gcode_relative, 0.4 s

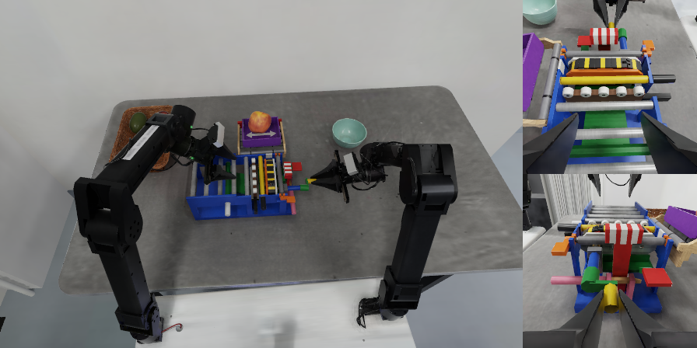R 352 -168 103, 4 97 -24, 100 -3 3, 14. L 370 74 176, -3 -74 -68, -100 4 0, 61. Camera -134 23 865, 57 -4 -82, -8 -100 -1

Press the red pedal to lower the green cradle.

T1 G91 G1 X-1.5 Y0.0 Z-0.8 A-0.4 B0.2 C0.1 S28.5
T2 G91 G1 X0.0 Y0.0 Z0.0 A0.0 B0.0 C0.0 S60.1
